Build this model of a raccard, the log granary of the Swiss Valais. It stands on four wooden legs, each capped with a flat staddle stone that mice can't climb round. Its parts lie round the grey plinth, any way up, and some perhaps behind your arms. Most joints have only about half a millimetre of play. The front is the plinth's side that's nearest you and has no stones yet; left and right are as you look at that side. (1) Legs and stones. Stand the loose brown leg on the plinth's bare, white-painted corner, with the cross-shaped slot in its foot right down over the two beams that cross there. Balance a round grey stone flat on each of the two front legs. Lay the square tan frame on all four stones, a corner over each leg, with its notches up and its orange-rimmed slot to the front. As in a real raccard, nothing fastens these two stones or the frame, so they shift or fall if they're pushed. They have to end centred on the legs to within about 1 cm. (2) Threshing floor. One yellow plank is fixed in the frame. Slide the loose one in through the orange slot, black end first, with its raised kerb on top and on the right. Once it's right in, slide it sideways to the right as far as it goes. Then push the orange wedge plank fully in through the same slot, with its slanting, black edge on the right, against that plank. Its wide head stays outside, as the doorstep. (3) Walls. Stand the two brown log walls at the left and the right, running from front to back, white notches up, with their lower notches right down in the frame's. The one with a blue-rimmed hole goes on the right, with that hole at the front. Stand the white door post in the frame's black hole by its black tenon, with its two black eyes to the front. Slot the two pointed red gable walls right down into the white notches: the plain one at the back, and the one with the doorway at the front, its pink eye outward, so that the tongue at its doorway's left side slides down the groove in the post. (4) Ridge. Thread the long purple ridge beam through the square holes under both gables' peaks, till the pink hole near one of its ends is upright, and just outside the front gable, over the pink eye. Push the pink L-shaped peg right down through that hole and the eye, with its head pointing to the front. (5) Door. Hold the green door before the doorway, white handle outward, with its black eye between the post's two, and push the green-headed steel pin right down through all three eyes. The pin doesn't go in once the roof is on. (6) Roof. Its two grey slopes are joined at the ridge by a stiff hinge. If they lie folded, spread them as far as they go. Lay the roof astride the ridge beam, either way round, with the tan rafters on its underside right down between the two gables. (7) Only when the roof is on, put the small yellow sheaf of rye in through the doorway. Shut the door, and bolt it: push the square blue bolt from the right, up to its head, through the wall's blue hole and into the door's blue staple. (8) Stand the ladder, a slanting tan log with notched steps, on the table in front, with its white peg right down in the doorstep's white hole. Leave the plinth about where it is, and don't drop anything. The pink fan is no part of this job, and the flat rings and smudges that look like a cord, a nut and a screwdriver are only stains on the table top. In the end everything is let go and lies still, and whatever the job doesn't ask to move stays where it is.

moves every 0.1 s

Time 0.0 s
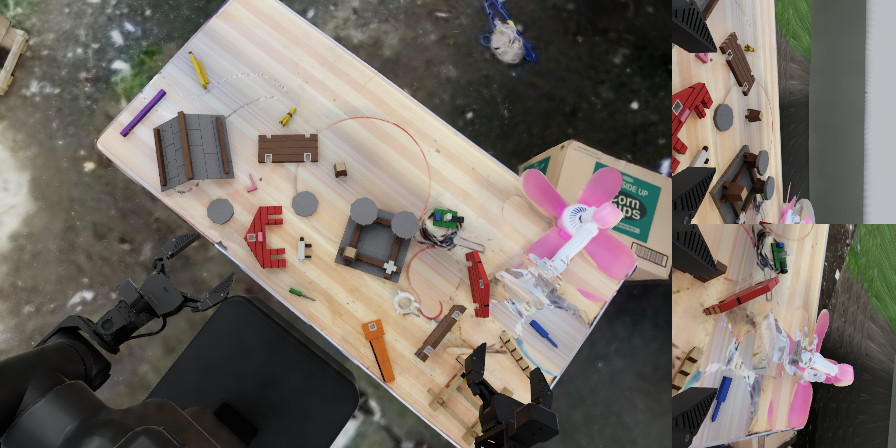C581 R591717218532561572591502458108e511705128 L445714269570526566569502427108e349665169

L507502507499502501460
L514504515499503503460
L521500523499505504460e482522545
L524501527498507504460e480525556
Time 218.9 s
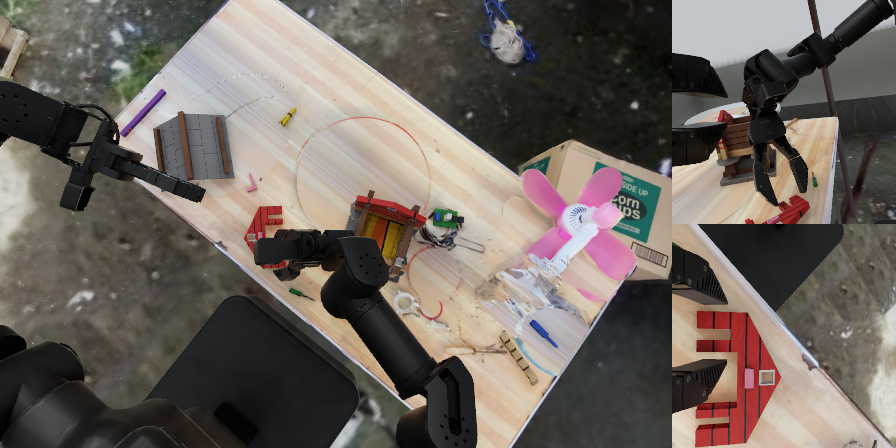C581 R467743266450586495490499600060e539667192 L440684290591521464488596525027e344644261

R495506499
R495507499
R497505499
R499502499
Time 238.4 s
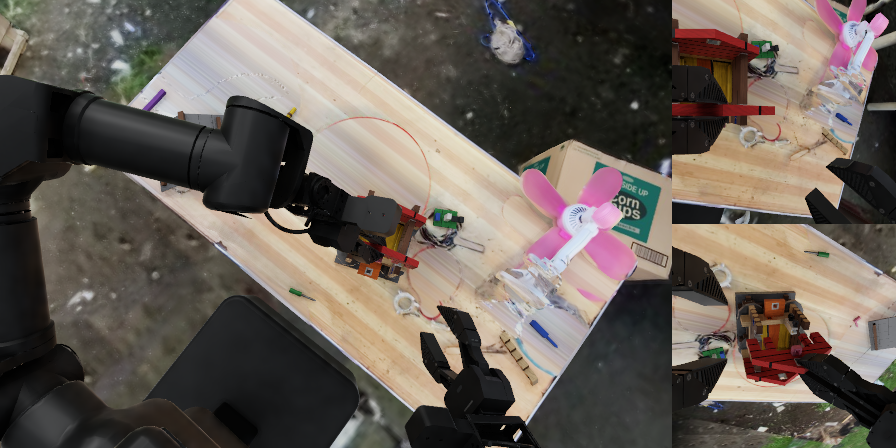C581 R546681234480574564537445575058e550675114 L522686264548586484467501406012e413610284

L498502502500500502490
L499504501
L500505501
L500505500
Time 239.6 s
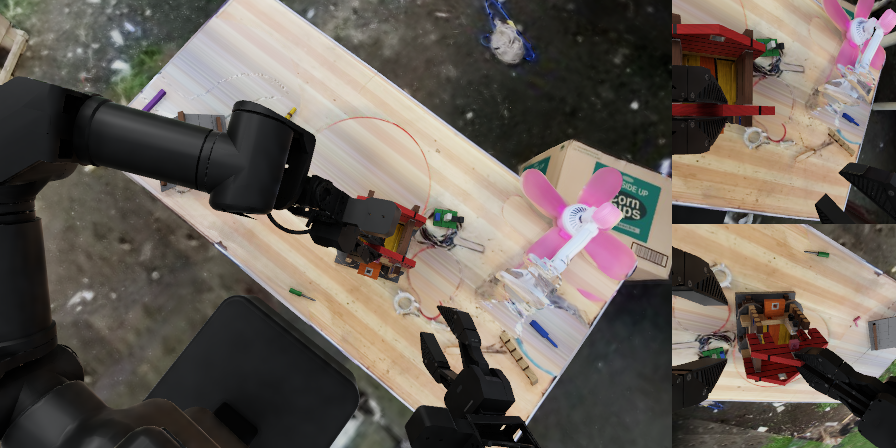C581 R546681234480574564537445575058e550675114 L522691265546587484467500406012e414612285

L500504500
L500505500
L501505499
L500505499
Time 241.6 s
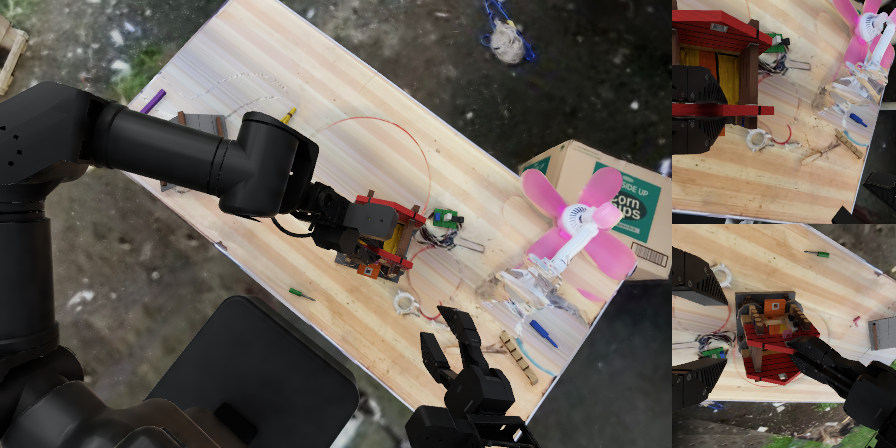C581 R546681234480574564537445575058e550675114 L522699265546587484467500406012e415616286

hold
hold
hold
L500499500500500498490
L499499500500501496490
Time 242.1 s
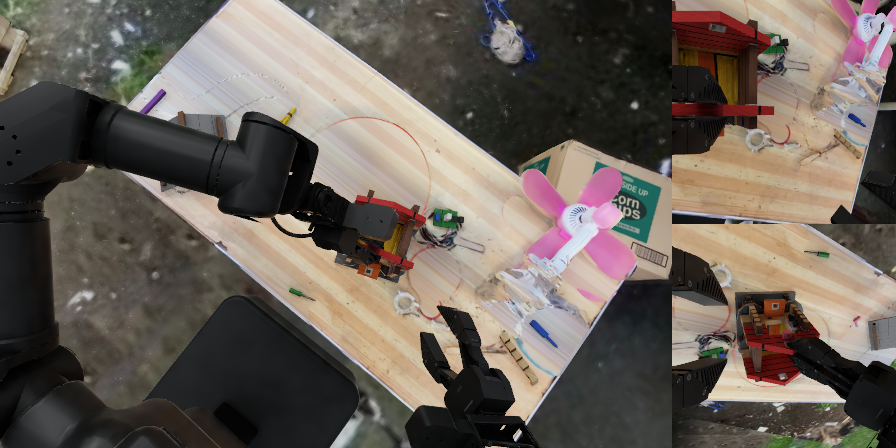C581 R546681234480574564537445575058e550675114 L522698265548586484467501406012e415616286

L499503500
L499506500
L499507500
L499508500
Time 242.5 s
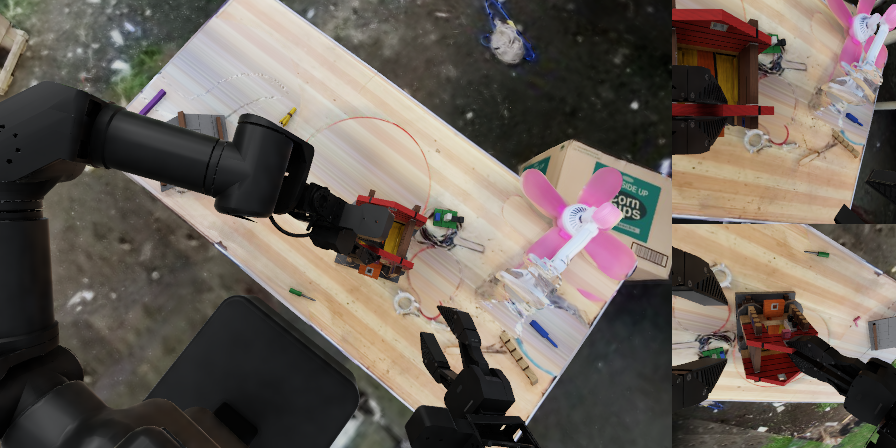C581 R546681234480574564537445575058e550675114 L522700265549586483466501406012e413617287

L499507500
L499505500
L499504500
L499504500
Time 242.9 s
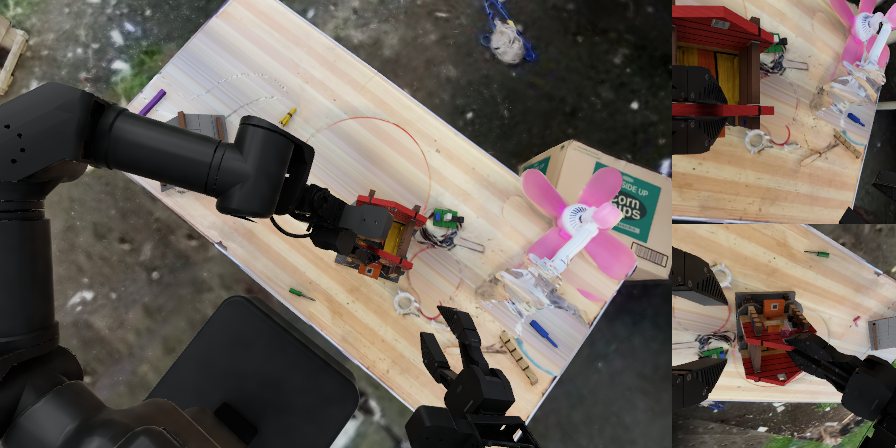C581 R546681234480574564537445575058e550675114 L522701265549586483466501406012e413618287

L499503500
L499502500
L499502500
L499502500
L499502500
L499502500
L499502500
L499502500
L498501499
L497501499500499501490
L496500499
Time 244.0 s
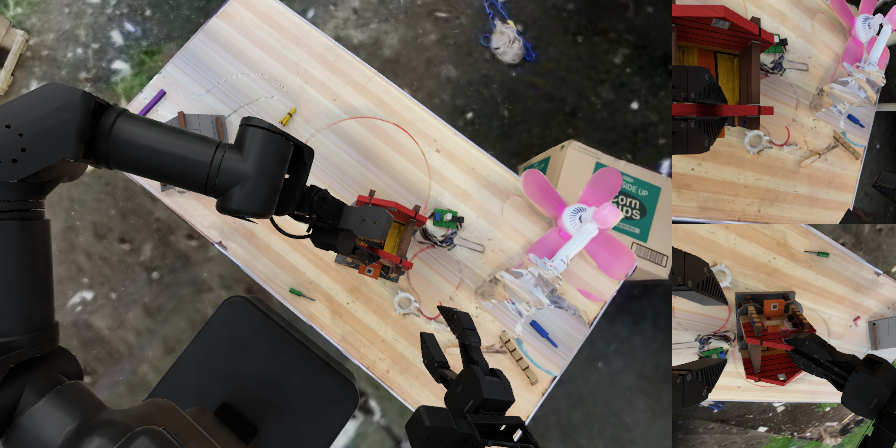C581 R546681234480574564537445575058e550675114 L522702265549585484467501406012e413618287

L496500498
L496500499
L497500499
L497500499
L497500499
L497500499
L497500499
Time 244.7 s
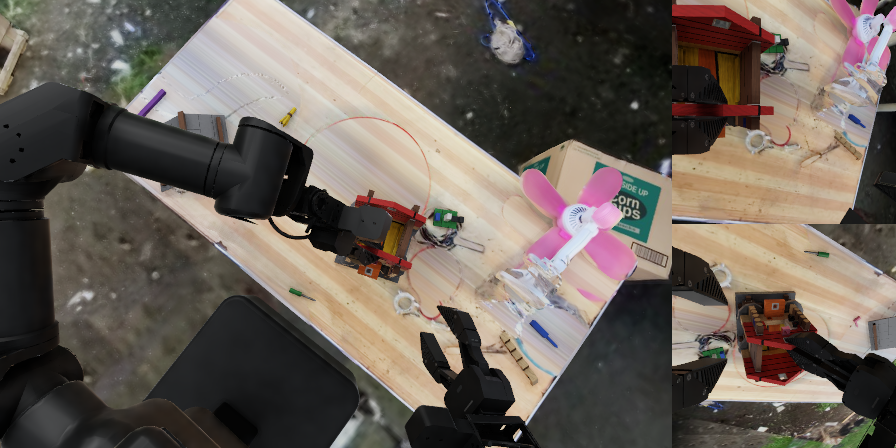C581 R546681234480574564537445575058e550675114 L522702265549586484467501406012e413618287

L498500499
hold
hold
hold
R490503501505497501468 L499500499500499500527
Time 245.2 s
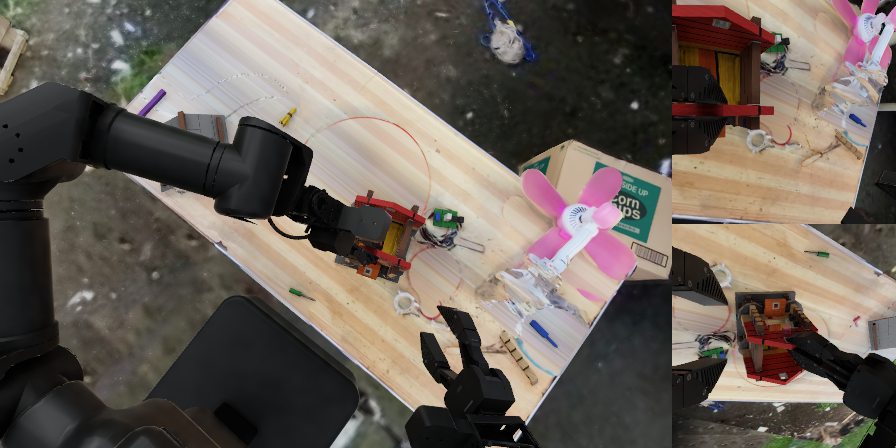C581 R545681234479573565536443574054e549676114 L521702264549586484467501405014e413618287

R479507502509495501468 L500500499500499500527
R474511510509497500476 L502499500500500499522
R474512519509499499491 L503498502500500499508
R480509515506499500500 L503498502
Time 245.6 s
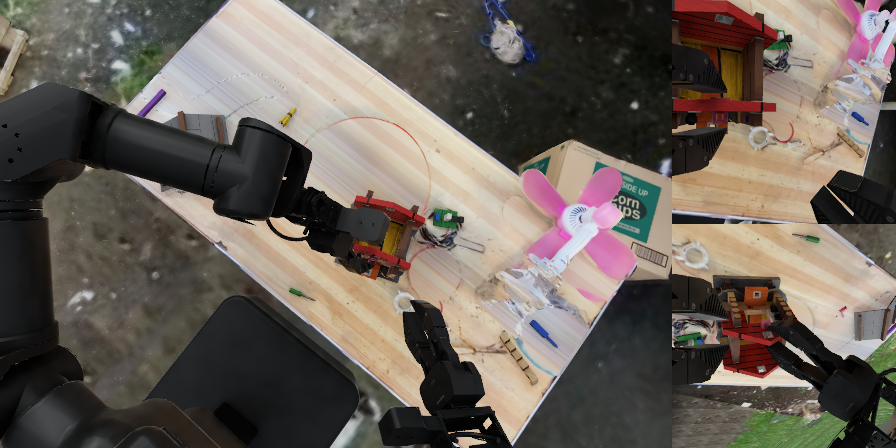C581 R536685239478564574533434567027e543682112 L520702264548586483467500405037e412618287

R483508518503501499500 L502496503
R485506527503503497500 L500493504
R481505527503502497500 L500491504
R479505523506499497500 L496483504
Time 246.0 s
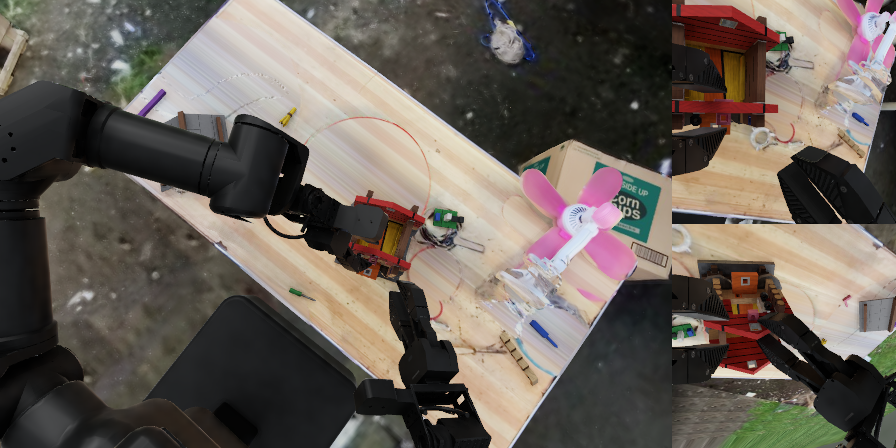C581 R531688249484560578532429562026e542684116 L519700264547586483468499405038e411617287

R476505521510496497500 L492476505
R478508508512493500500 L494475506
R479510495513490502500 L495478505
R486511485513489502500 L494480505
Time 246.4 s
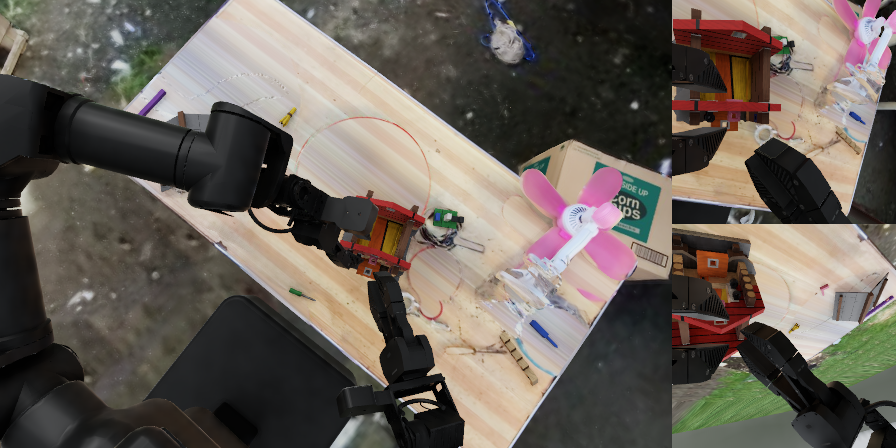C581 R521688251473543586525417549026e538685111 L514693266547586483468499405038e405614286

R488510481512489502500 L495479505
R491510480512489503500 L489481509501499498488
R489509480512488503500 L482483513501498499488
R492509483510491502500 L477493519501495500491
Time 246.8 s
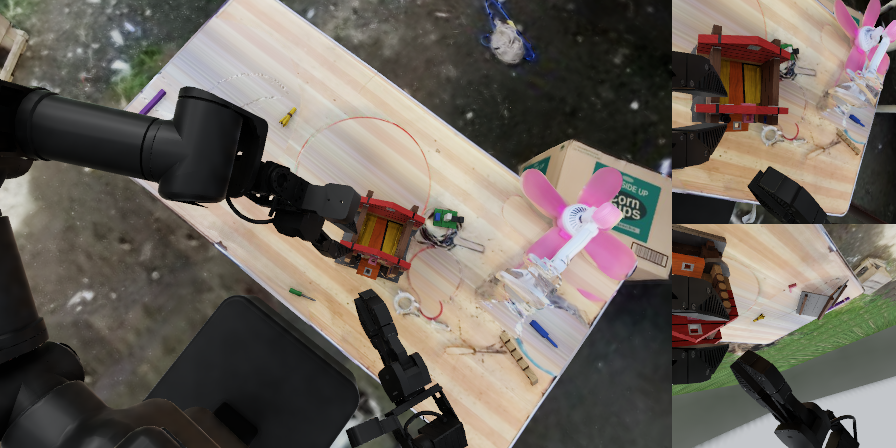C581 R515690244457525587520409536026e536683104 L507687270548587485470500405028e397612286

R493507487509493502500 L476501521500494500500
R493505489509493502500 L474506522500494500500
R491505489509493502500 L474506521500494500500
R491504490509492502500 L474507521500494500500
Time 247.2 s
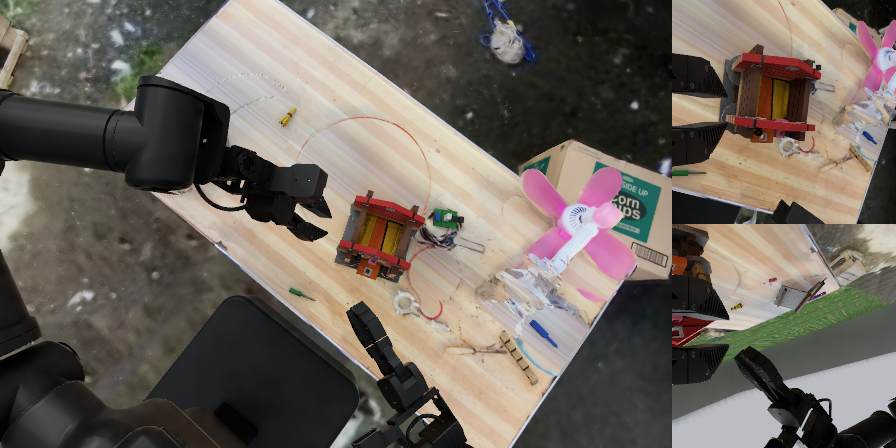C581 R510692238446511584519405525026e534684105 L495690278548587488478499402026e386615285

R491504490509492502500 L474507522500494500500
R489505495510494502500 L474507521500493501500
R485506498511494502500 L475506521500493501500
R483505499511494502500 L475506522501493500500
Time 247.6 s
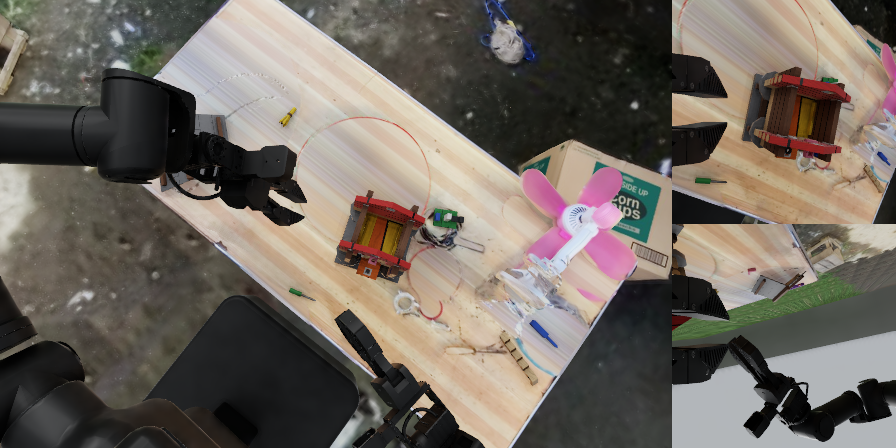C581 R505694235438498578520403513026e532690111 L484694286546588492487498401026e375620283

R485504501509495501500 L474507522500492500500
R485504502507496501500 L474507522500492501500
R485503502507496501500 L474506522500492501500
R492502502504498501500 L474506522500492501500
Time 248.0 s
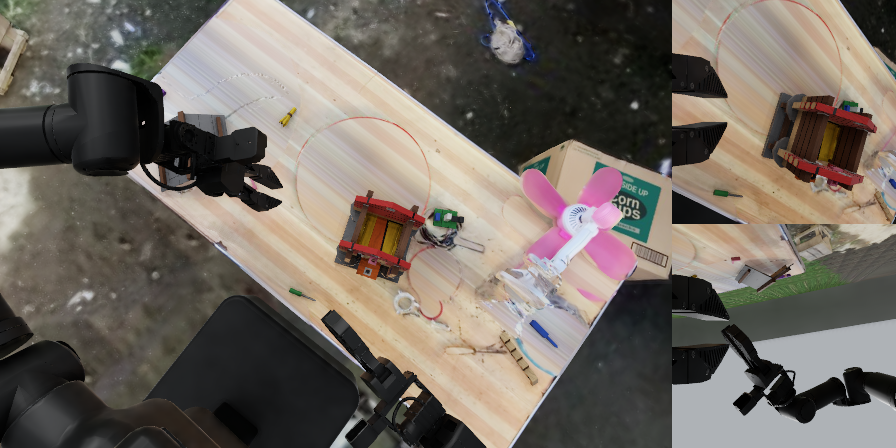C581 R498696235433489574521402504026e528695117 L471697294545589496499497400026e366624280

R499500502 L474507523500492501500
L475507522500492501500
L474506523500491501500
L474506524500491501500
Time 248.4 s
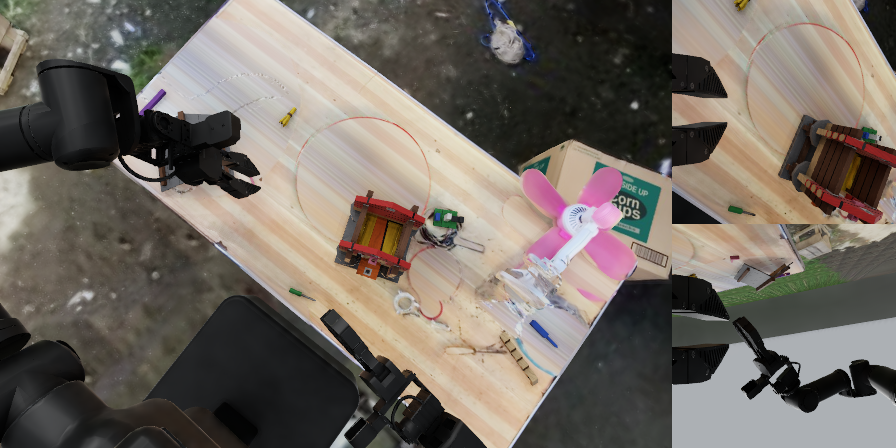C581 R498696235433489574521402504026e528695118 L461701301542591500509496400026e360629276

L474506524501491501500
Re506496499 L473507523500491501500
Re506496499 L473507524500490501500
L473507524500490501500
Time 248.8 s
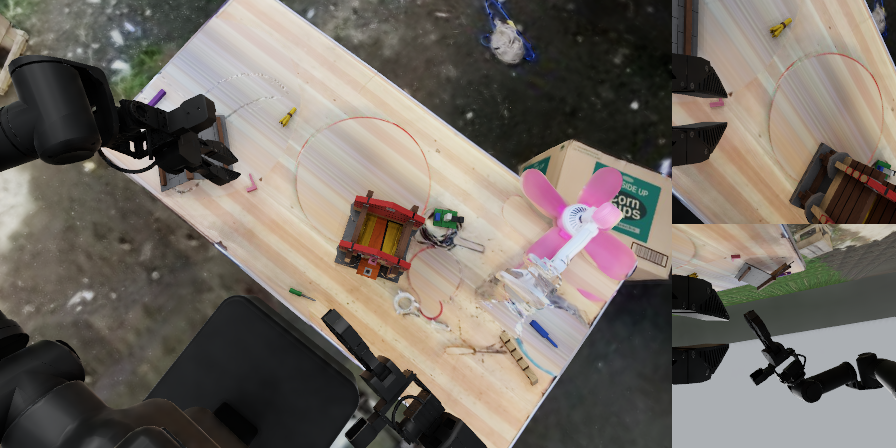C581 R499696236434488574521402504026e529694117 L448705310539592505523495403026e354634272

L474507525501491501500
L474507524500491501500
L473507523500491501500
L472507524501490501500
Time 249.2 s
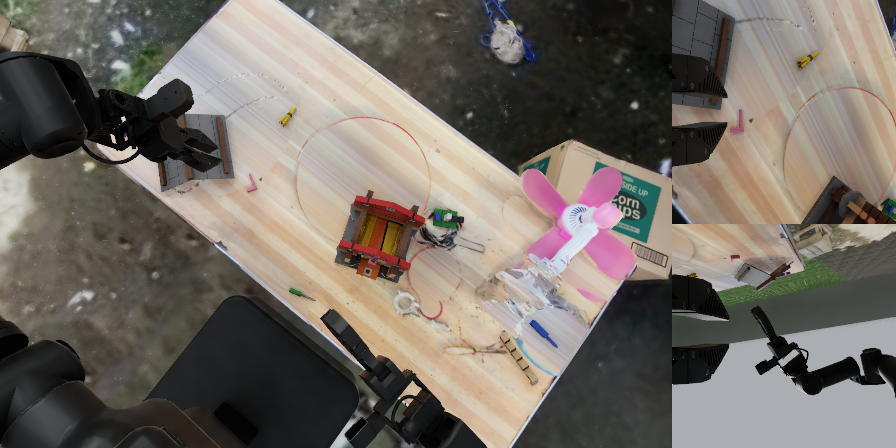C581 R498696236433488574521402504026e529694117 L436709318536593509535495407026e350638269

L472507524500490501500
L472507525500491501500
L472508524500491501500
L472509523500491502500
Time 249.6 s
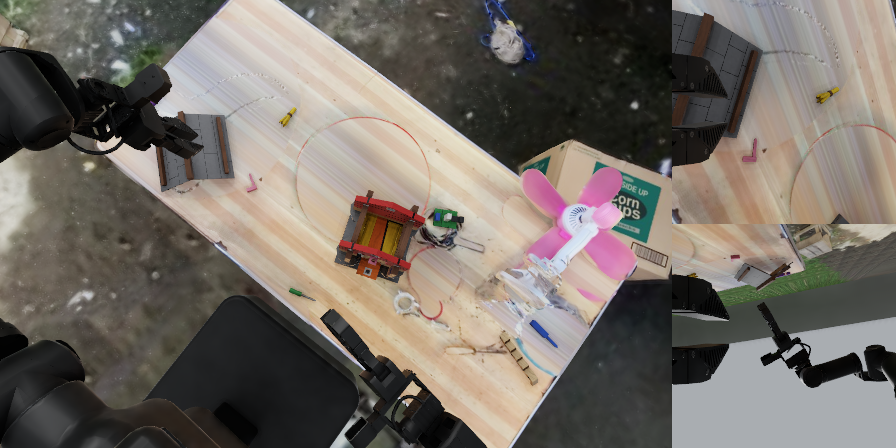C581 R498696236433488574521402504026e529694117 L424712327532594513547496412026e348640266

L471509523500491502500
Re505497499 L471509523500491501500
Re505497499 L470510523500491501500
L471510523500492502500
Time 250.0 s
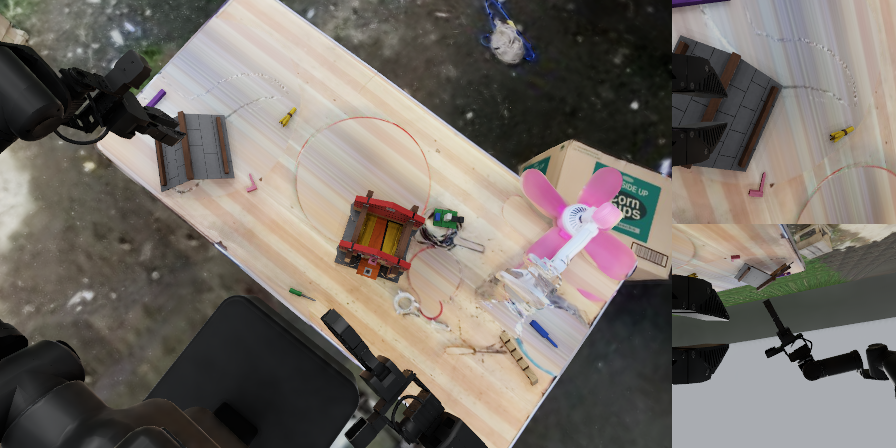C581 R498696236433489574521402504026e530694117 L412716335528595515557496418026e347641265

L471510523500492502500
L471509523500492502500
L471509523500492502500
L471509523501493502500
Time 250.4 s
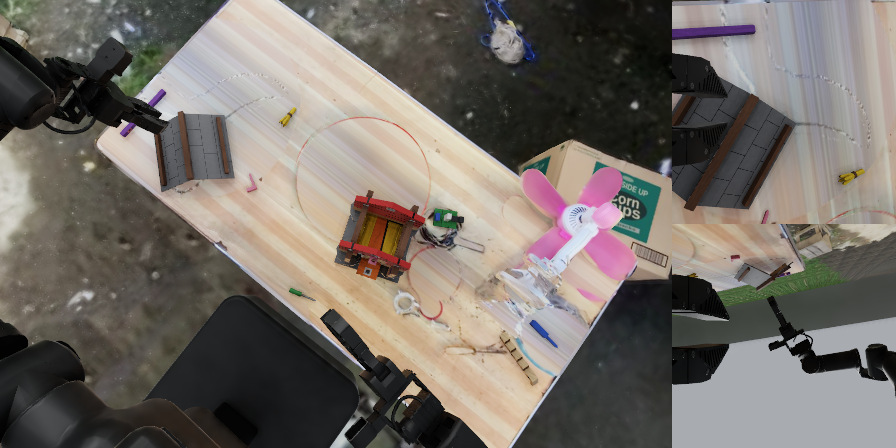C581 R498696236433488574521402504026e530694117 L402719342525595517565497424026e347641266

L470510523501493502500
L470510523500493502500
L470510523500494502500
L470510523500494502500
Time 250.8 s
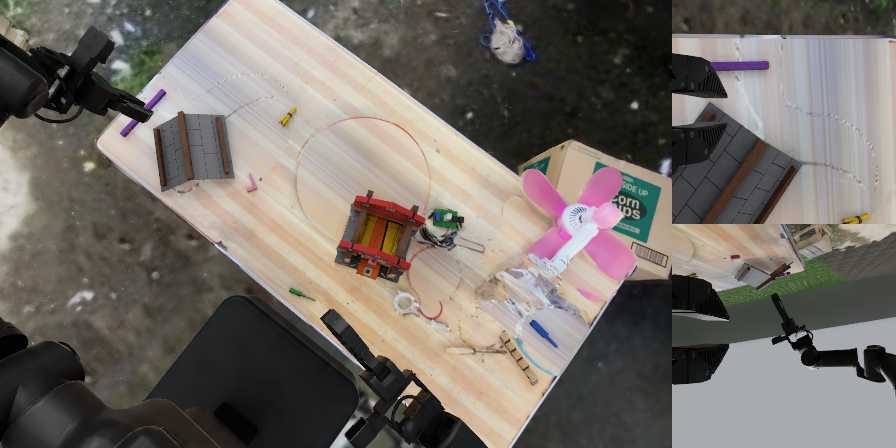C581 R498696236433488574521402504026e530694117 L389724352521596519572498431026e349640268

L470510522500494502500
L481505515501496501500
L485507512501497501500
L486508513501497501500
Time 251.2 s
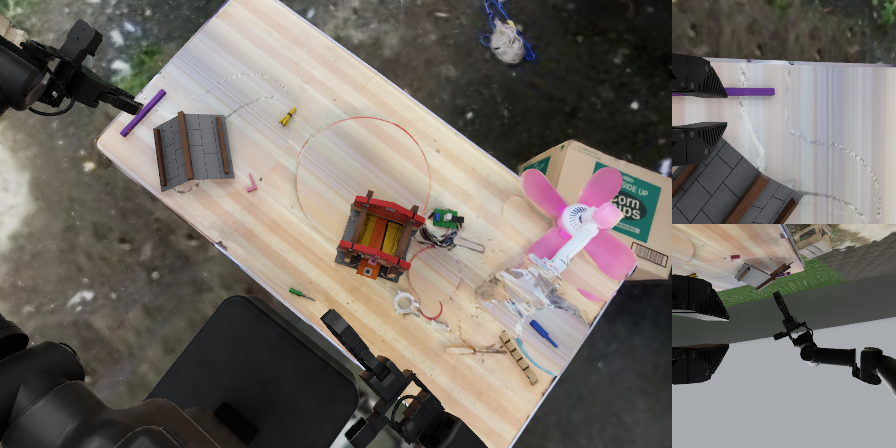C581 R498696236433488574521402504026e530694117 L381727357519596520576498435026e352639270

L484509512500497502500
L488507511
L491504509
L495505506
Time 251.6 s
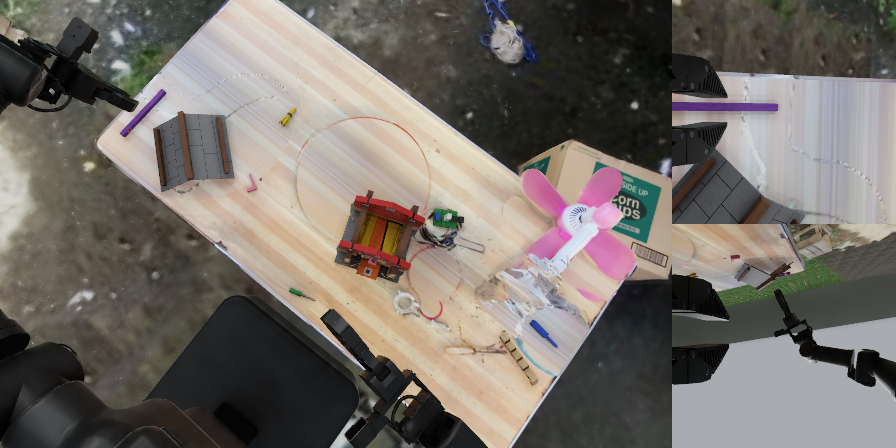C581 R498696236433488574521402504026e530694117 L378729360517597519578499437026e354638273

L499507505
L500507505
L499507504
L499506504
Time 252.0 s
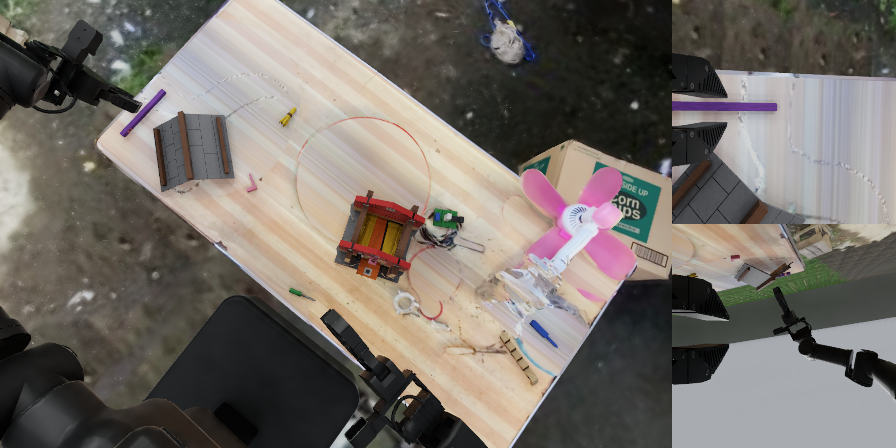C581 R498696236433488574521402504026e530694117 L378732360518597519578498437026e356638274

L499506505
L499503505
L498501504
L498500503
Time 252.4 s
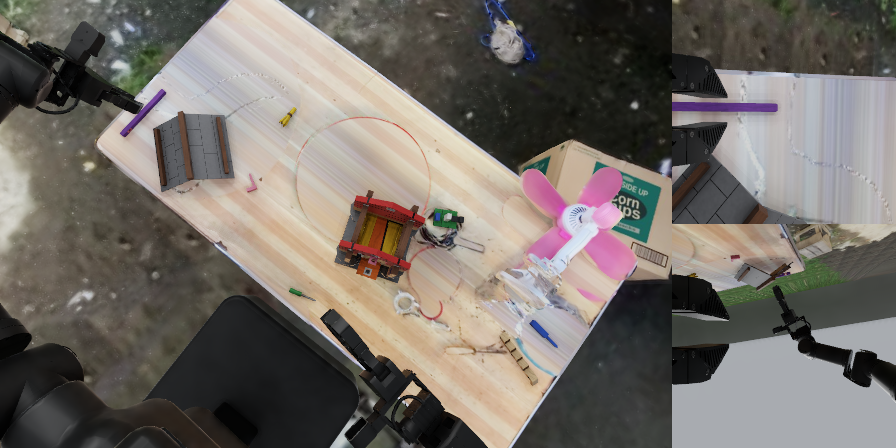C581 R498696236433488574521402504026e530694117 L378734361517597519578499437026e357638275

L499499503
L499499503
L499499504
L499499504
L499499504
L499499503
L499499503
L499499503
L499499503
L499499502
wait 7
L503508504
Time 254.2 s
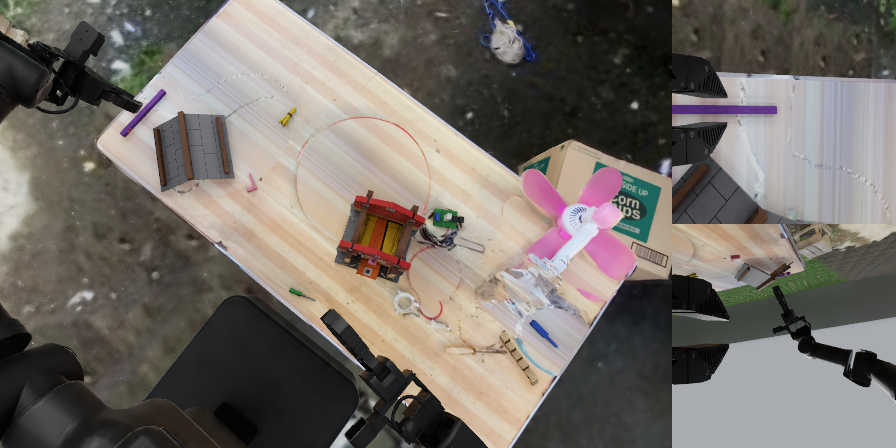C581 R498696236433488574521402504026e530694117 L378734362518596520578499437026e357638275

L505516506501499501500
L500514502
L498513500
L500513502
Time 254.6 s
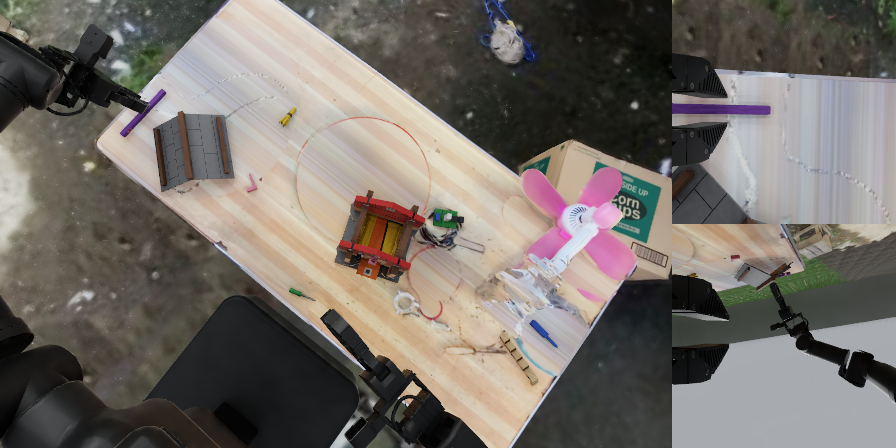C581 R498696236433488574521402504026e530694117 L380739363517596521578500438026e360638277

L500514501
L499512501
L499509500
L499508500
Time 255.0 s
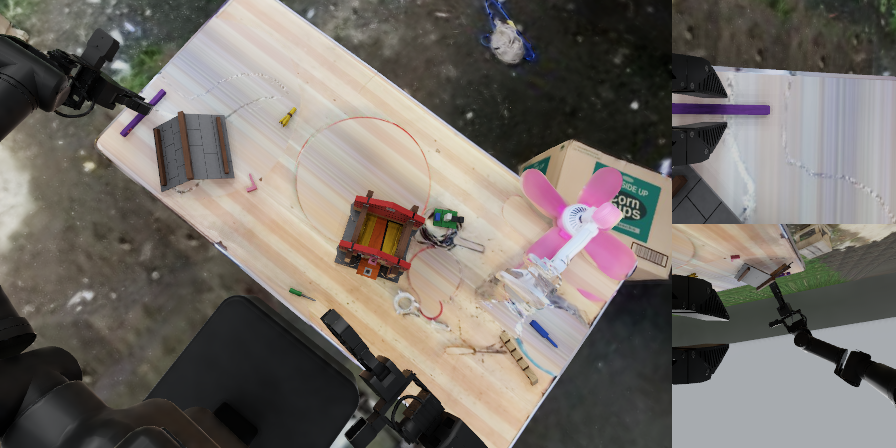C581 R498696236433488574521402504026e530694117 L380743364516596521578500438026e363639279

L500508501
L500509501
L499508500
L499505499
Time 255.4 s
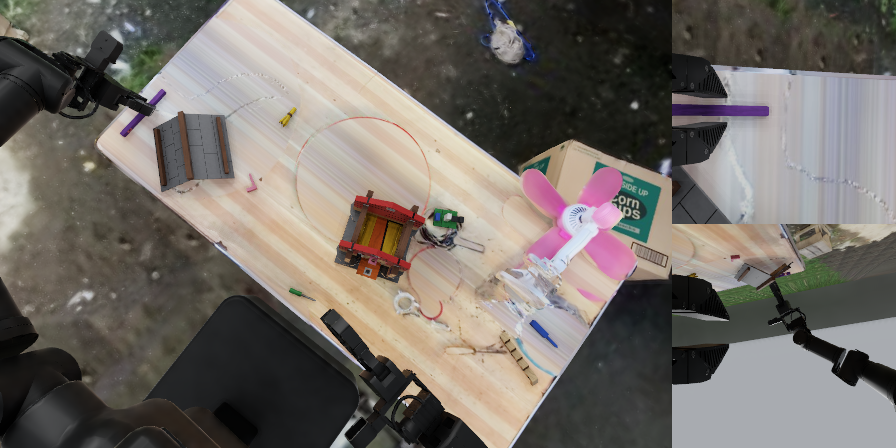C581 R498696236433488574521402504026e530694117 L380745365516596521578501438026e365640280

L500503499
L501501499500501500474
L500501499500501500474
L500501499499500500483
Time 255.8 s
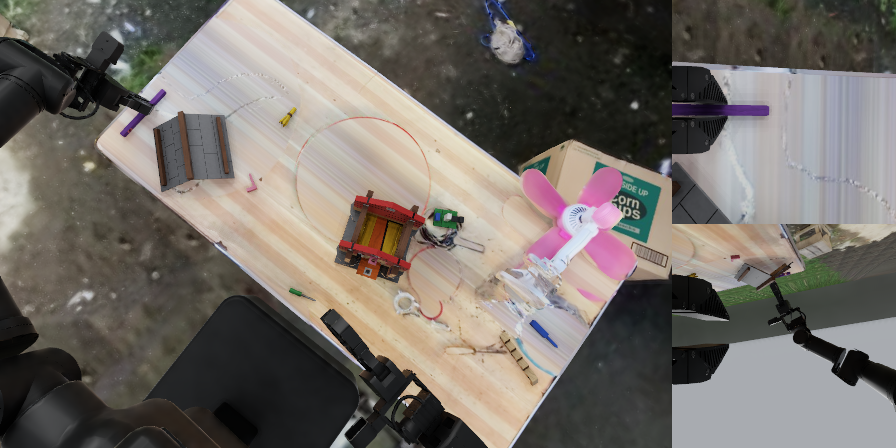C581 R498696236433488574521402504026e530694117 L381745365516596521578501437012e365641280

L499501499499500500489
L500501499500500500489
L500501499500500500489
hold
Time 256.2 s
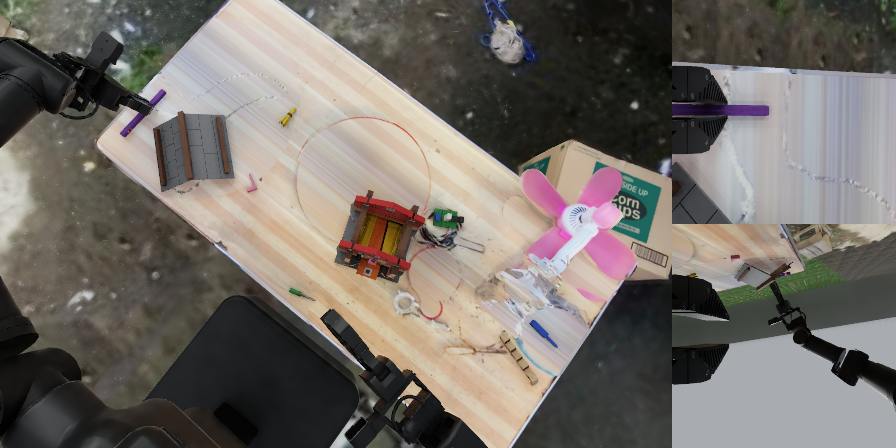C581 R498696236433488574521402504026e530694117 L381746365516596521578501437012e365640279

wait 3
L498490499
L496480498
L505470496499498496490
L514466494498497493490
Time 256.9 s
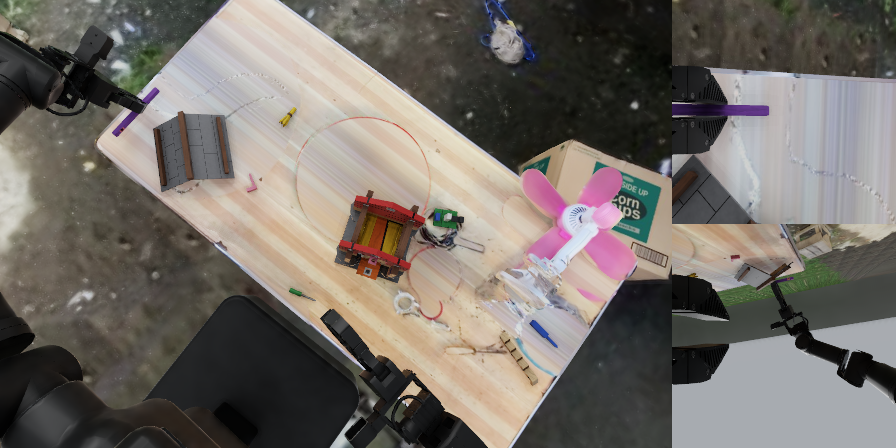C581 R498696236433488574521402504026e530694117 L380738362518597519579498439012e360638277

L515468496499498494490
L519473491499498493490
L524476485498497491490
L526476483497497491490
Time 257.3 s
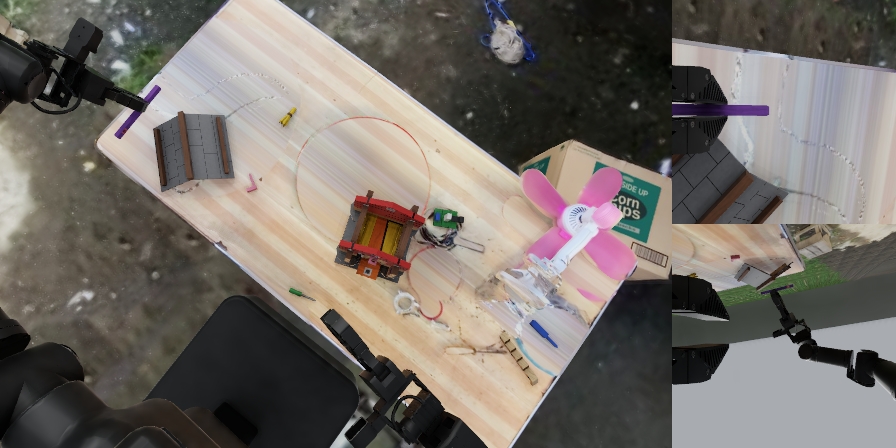C581 R498696236433488574521402504026e530694117 L387728357526595516581487443012e355637273

L517483492499499494490
L518487491499498494490
L523488482497496492490
L528485480497497490490
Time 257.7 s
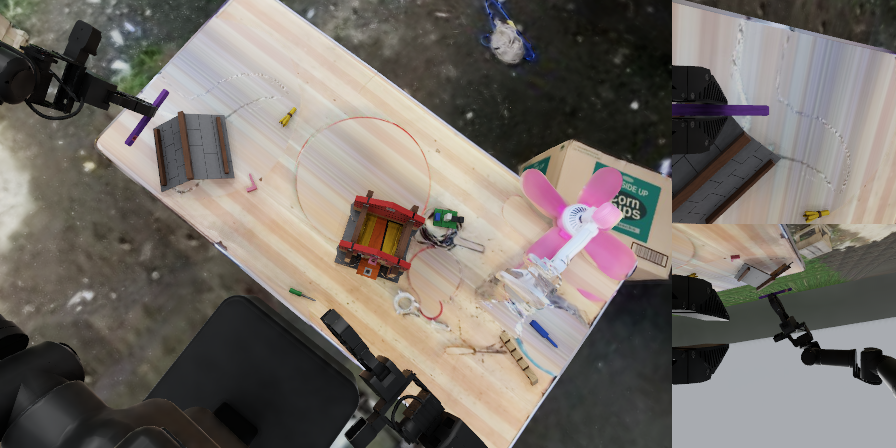C581 R498696236433488574521402504026e530694117 L396722350536592514581477447012e351639269

L518489489499498494490
L517491488498498494490
L524489482497497491490
L526488479497496490490
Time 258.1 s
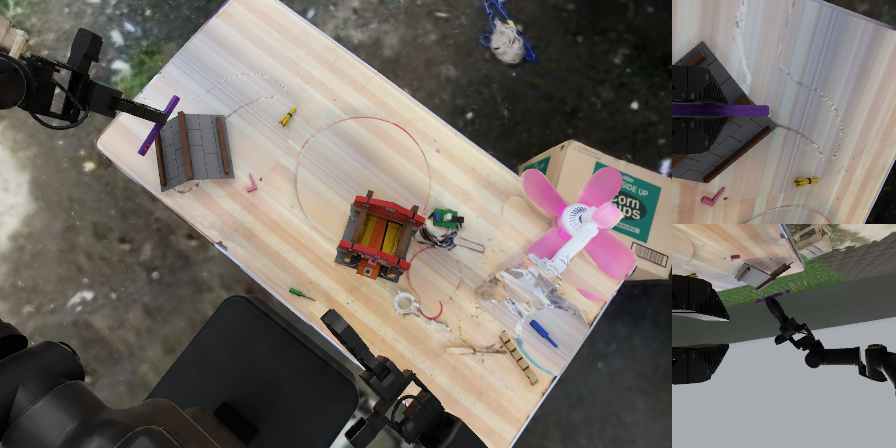C581 R498696236433488574521402504026e530694117 L404719344546588512580465452012e347641266

L517492487498497494490
L517492488498497493490
L524490482496496490490
L526490479496496489490
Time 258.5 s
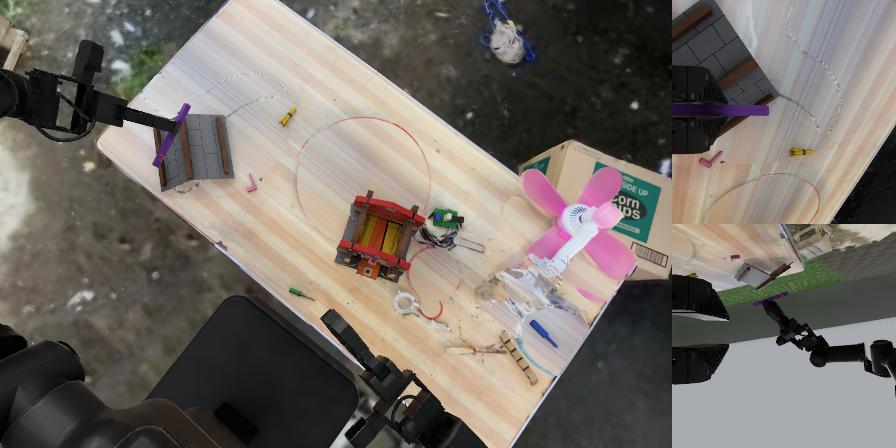C581 R498696236433488574521402504026e530694117 L412716338554583511578455458012e344644262

L516494488498498494490
L515495486498498494490
L524492481496496490490
L526492478496495489490
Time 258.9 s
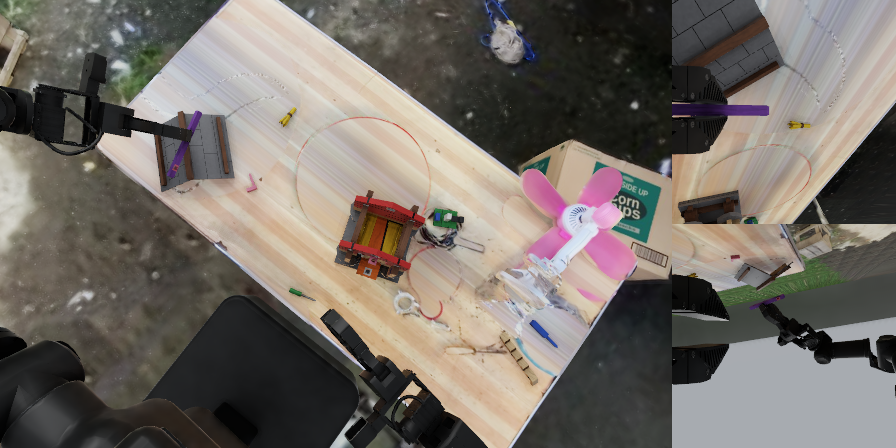C581 R498696236433488574521402504026e530694117 L422712330565575511573441465012e341649257

L526493478496496490490
L527493476495496489490
L526494477495496489490
L525495476495496490490
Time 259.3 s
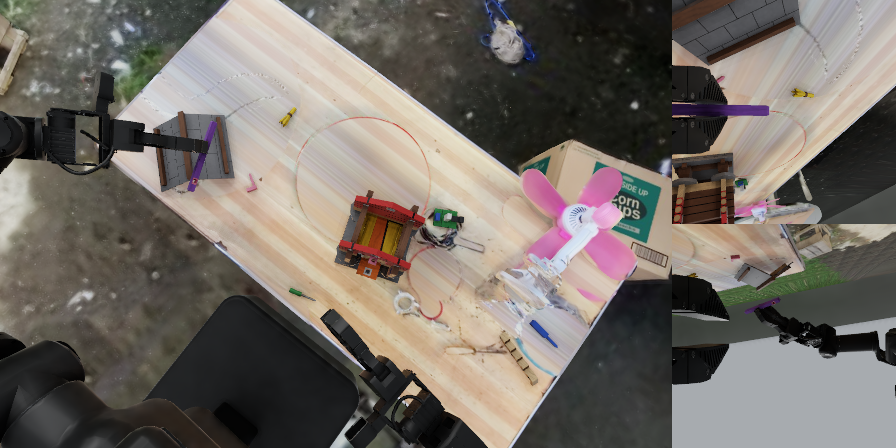C581 R498696236433488574521402504026e530694117 L432708323575565511565429473012e338653250

L526494475496496490490e493507483
L527494474496496489490e493506483
L527494473495496490490
L527494474495496490490
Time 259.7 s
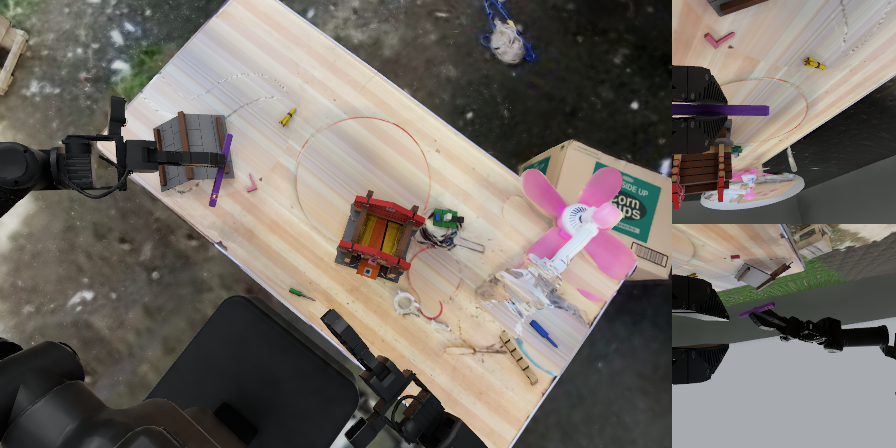C581 R498696236433488574521402504026e530694117 L444704312584552514554417483012e336657242

L528493474495497490490
L518495483497498493490
L518494484497498493490
L524492481496497491490
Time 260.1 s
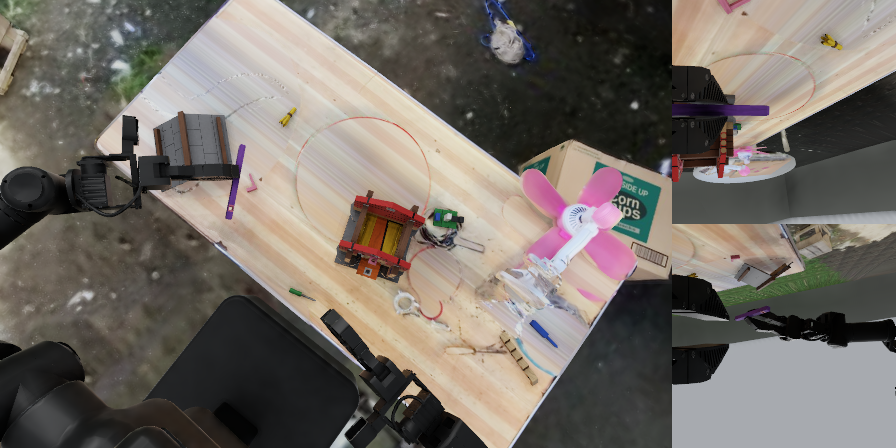C581 R498696236433488574521402504026e530694117 L453702305589542515544411489012e335661238

L529491474496497490490
L518494483498498494490
R496499504 L518494482498499494490
R493498508 L524491481497497492490
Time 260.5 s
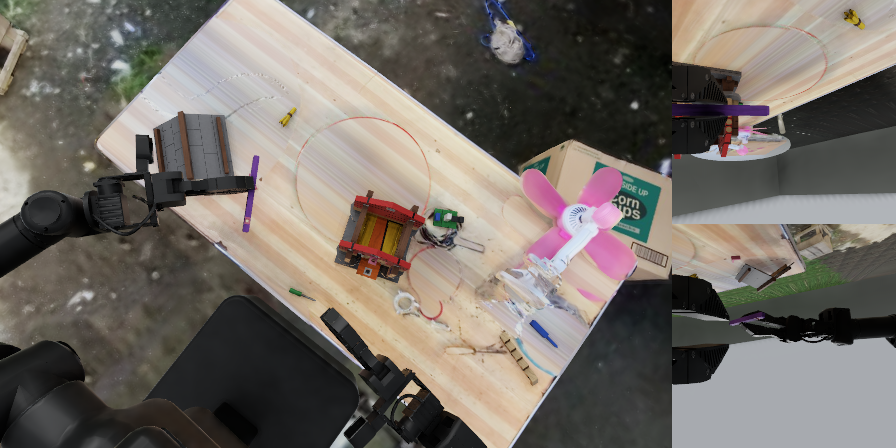C581 R498696236434489574521402504026e530694117 L460700300592535518536407493012e336665234

R491497510 L529490474496497491490
R494498506 L518493483497499495490e502504498
R490497511 L518493483498499495490e502503501
R486497516 L521493483498498495490
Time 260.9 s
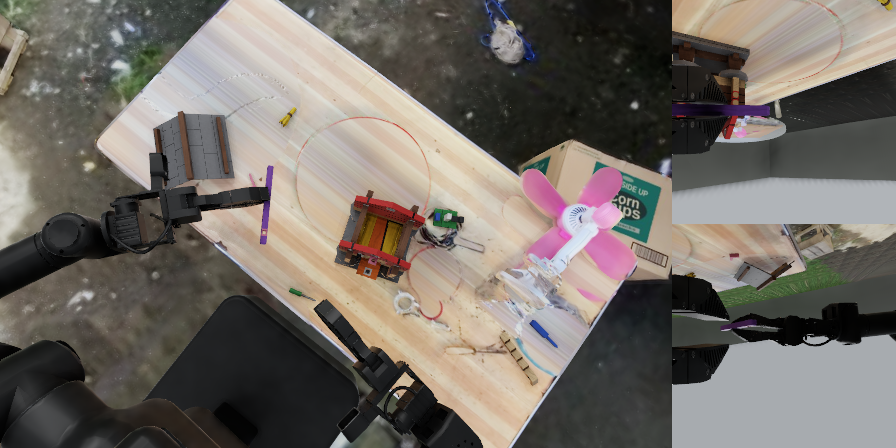C581 R494695241434489574521402504026e529695120 L470696292594526521527404499012e337669232

R485495516 L522492478497499494490
R491497508 L512494489499499497490
R492497508 L509496492499500498490
R491499511501500499500 L508496493499500498490
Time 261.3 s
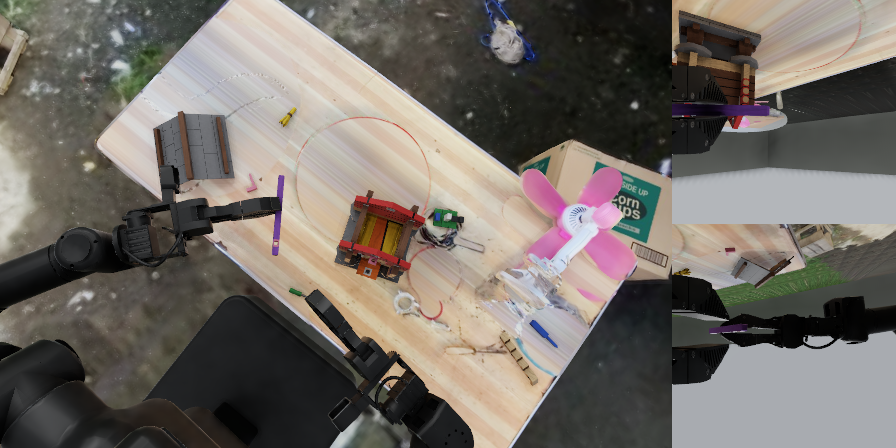C581 R490694245434489574520402504026e527697123 L475694287595522521522403501012e338672232

R490498511 L508496492499500498490
R492497509 L507496494
R494498506 L506497496500499499490
R494499505 L503498497
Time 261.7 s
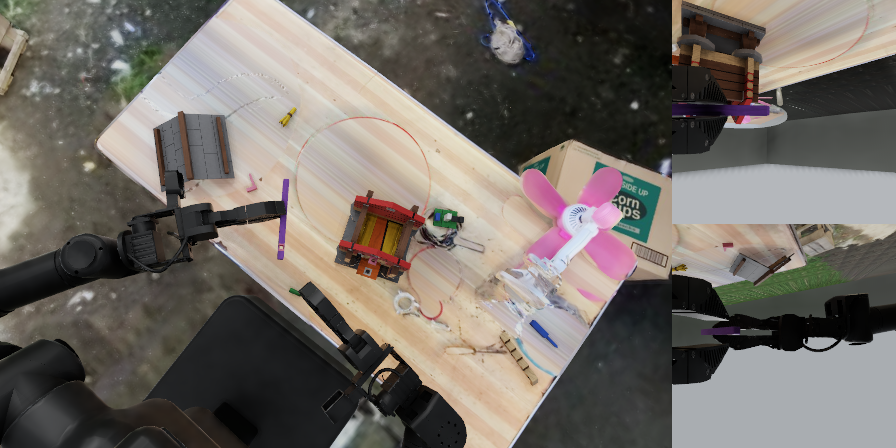C581 R487694248433488574520402503026e526699125 L478693285595521522521402502012e339673232

R494499505 L501499498
R494499506
R495499506
R496499504
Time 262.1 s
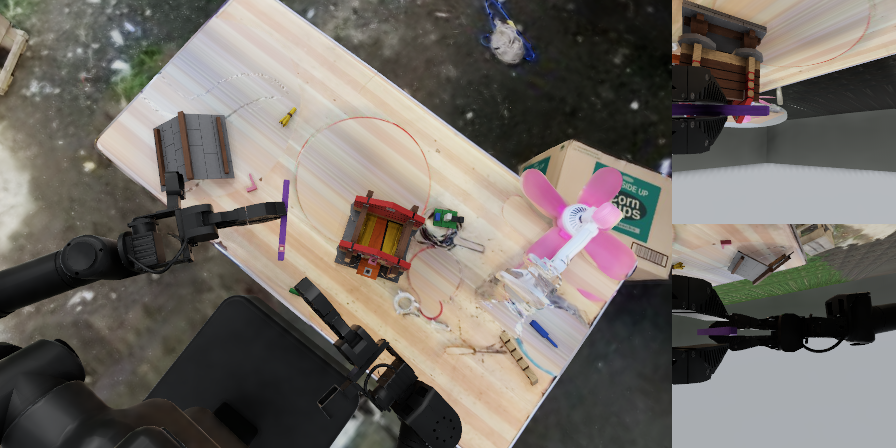C581 R486693250433488574520402503026e525700127 L478693285595520522520402502012e339674231

R498500502
hold
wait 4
R492500507
R486500512
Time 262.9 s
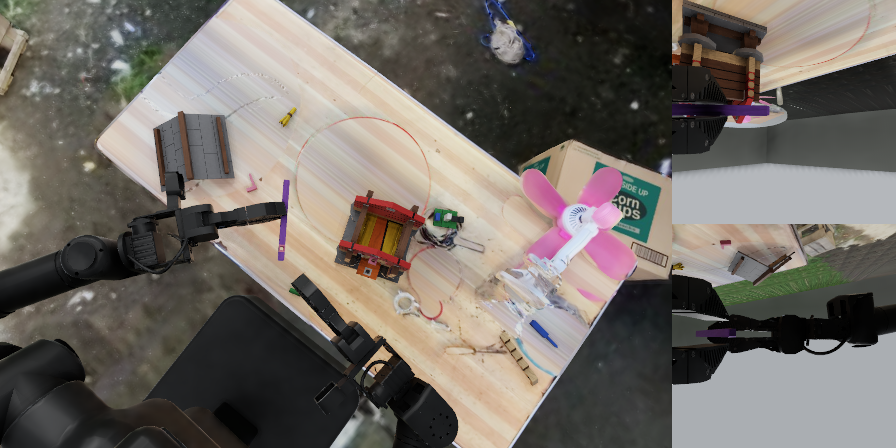C581 R483694252434489574520402503026e524700128 L478693285595520522520402502012e339674231

R489498508
R492497508
R492498510501500499500
R491498509
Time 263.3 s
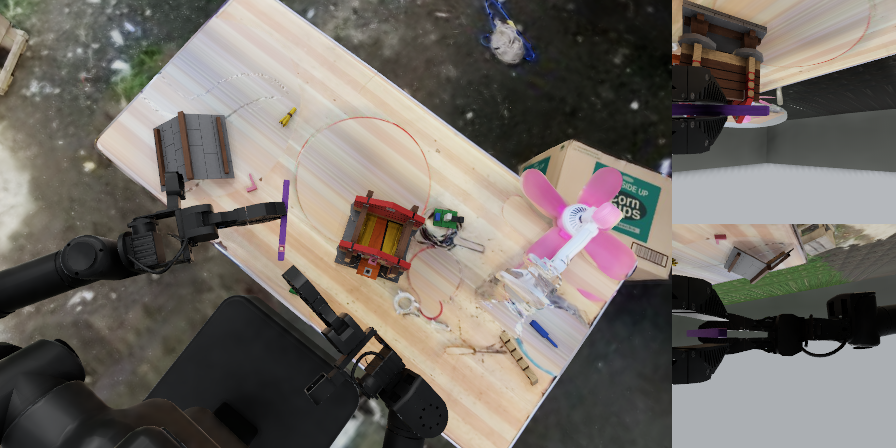C581 R479693256433489574519402502026e522702132 L478693285595520522520402502012e339674231

R493498508
R495499506
R496500505
R496500505
